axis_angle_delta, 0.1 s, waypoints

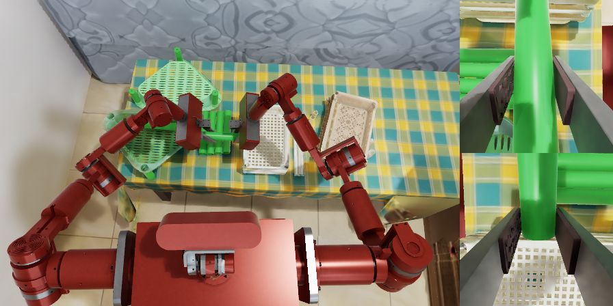R 438 -55 141, 2 27 -96, 100 -3 1, 27. L 439 33 145, -2 -48 -88, -100 4 0, 28. Camera -23 -34 1256, 34 0 -94, -2 -100 -1

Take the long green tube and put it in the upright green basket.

right gripper: 4.2
left position: -0.1 0.1 0.1; rotation: -0.84 0.53 -0.13 0.3; gripper: 1.7
